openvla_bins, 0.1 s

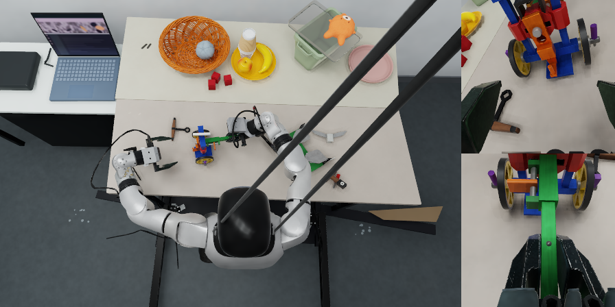R -8 -53 1034, -75 32 57, -16 -94 31, 11. L -205 -9 1006, 86 -20 47, 20 98 6, 81. Camera 1046, 1 -31 -95

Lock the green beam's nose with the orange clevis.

128 128 128 128 128 128 0 129 130 121 135 142 105 254
